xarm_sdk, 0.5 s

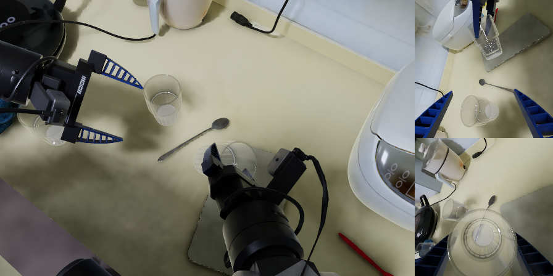R 367 -98 154, 60 57 -56, 14 -76 -63, 80. L 331 107 186, 42 -77 -48, -79 -6 -61, 101. Camera 155 -199 717, 37 26 -89, 57 -82 0
right.set_servo_cartesian([366.7, -98.1, 153.8, -131.5, -32.2, -20.9])
right.set_gripper_position(667)
left.set_servo_cartesian([331.3, 106.5, 186.4, -128.4, -39.2, -124.4])
left.set_gripper_position(842)

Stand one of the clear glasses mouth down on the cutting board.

right.set_servo_cartesian([356.4, -70.3, 171.2, -106.9, 3.2, -52.5])
right.set_gripper_position(330)
left.set_servo_cartesian([335.1, 86.0, 186.6, -194.8, -68.0, -44.8])
left.set_gripper_position(843)
